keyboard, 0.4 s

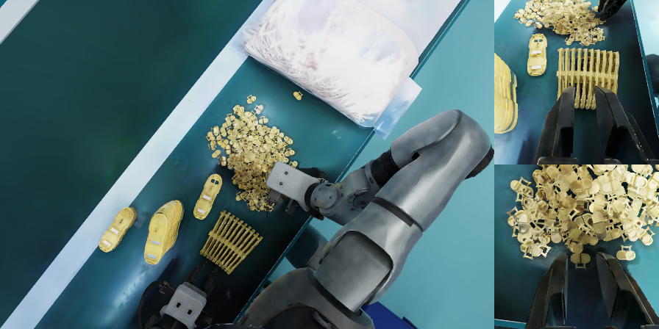R 78 736 48, -41 89 22, 47 0 88, 24. L -70 687 -106, 46 51 73, 85 0 -53, 17. Camera 759, 0 99 13, 100 0 0

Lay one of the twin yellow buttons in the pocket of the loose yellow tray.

R> d1 f3 e1 x1
